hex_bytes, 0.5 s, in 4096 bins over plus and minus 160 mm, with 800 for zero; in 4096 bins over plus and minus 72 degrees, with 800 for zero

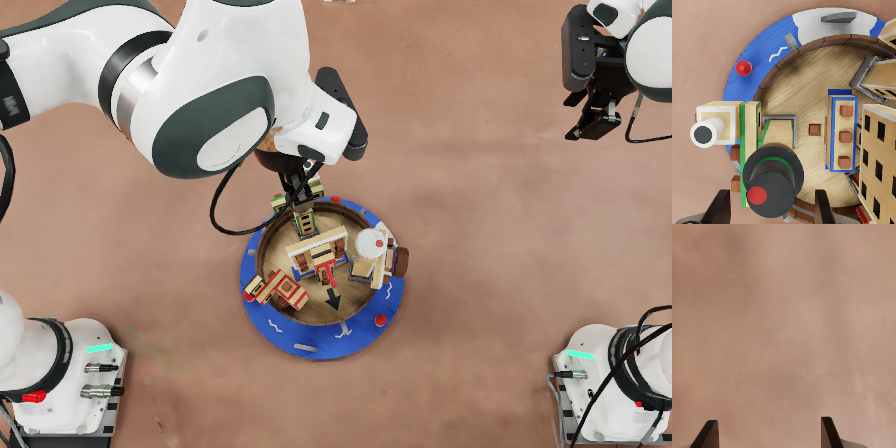R 401 577 386, 0 100 0, 16 0 99, 65. L -67 558 250, 1 100 -4, 37 -4 -93, 54. Camera 849, 0 95 32, 100 0 0

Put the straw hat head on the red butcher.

8008008008008008004148028007D780080080061A
